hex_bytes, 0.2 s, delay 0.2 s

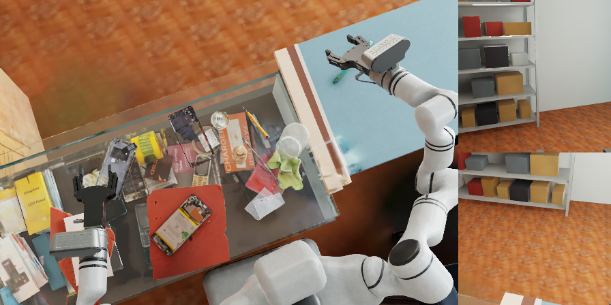R 276 1109 492, -46 59 66, 82 -2 58, 62. L -309 1094 175, -10 26 96, 99 2 10, 62. Camera 1252, 0 98 20, 100 0 0

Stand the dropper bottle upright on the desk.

80768D78B82C7A57E3000800800800800800800000
